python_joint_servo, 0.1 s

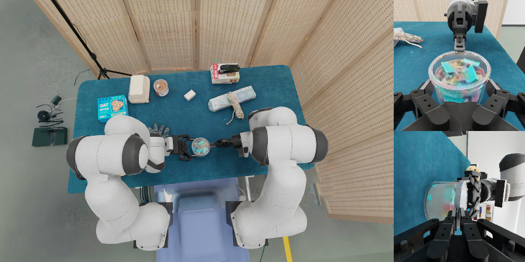R joints 5 30 -13 -141 79 95 53, 364 -75 74, -7 97 -23, -1 23 97, 5. L joints 9 23 -15 -150 -96 121 128, 355 21 54, 8 -91 -41, -100 -9 0, 84. Camera 75 20 1170, 32 -1 -95, -2 -100 0
right.servo_j([0.089, 0.525, -0.219, -2.460, 1.380, 1.664, 0.933])
right.gripper.move(0.005)
left.servo_j([0.162, 0.408, -0.254, -2.617, -1.668, 2.107, 2.229])
left.gripper.move(0.084)

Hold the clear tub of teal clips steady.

right.servo_j([0.091, 0.505, -0.210, -2.472, 1.381, 1.653, 0.942])
right.gripper.move(0.000)
left.servo_j([0.143, 0.437, -0.262, -2.598, -1.684, 2.132, 2.241])
left.gripper.move(0.077)
